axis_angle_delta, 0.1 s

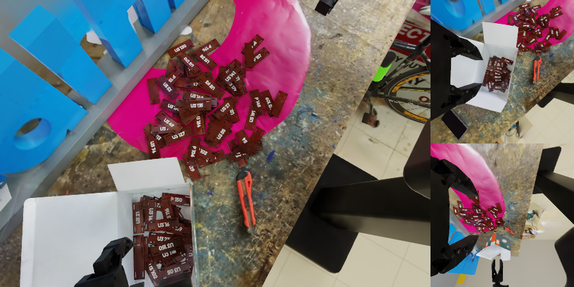R 321 -153 210, 4 70 -71, 4 71 70, 103. L 370 490 206, 10 -11 -99, -73 67 -15, 69. Camera 305 315 753, 10 -18 -98, -85 -53 1

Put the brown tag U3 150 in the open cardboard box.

right position: 0.0 0.0 0.0; gripper: 10.3
left position: 0.0 0.3 1.5; rotation: -0.29 -0.95 0.12 0.7; gripper: 6.9
